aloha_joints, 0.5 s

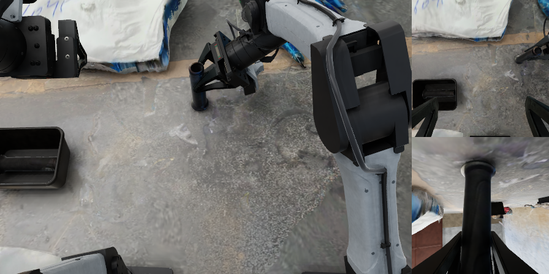R joints 19 133 104 -56 -58 98, 383 74 82, -24 81 -53, -96 -26 4, 31. L joints 13 79 100 -84 6 10, 281 257 306, 47 0 -88, 1 -100 1, 98. Camera -1 -4 690, 39 9 -91, 4 -100 -8
[0.225, 1.370, 1.745, -1.471, 0.108, 0.182, 1.00, 0.340, 2.325, 1.814, -0.983, -1.009, 1.714, 0.32]

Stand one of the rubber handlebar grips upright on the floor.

[0.225, 1.370, 1.745, -1.471, 0.108, 0.182, 1.00, 0.342, 2.332, 1.803, -0.953, -1.000, 1.718, 0.45]
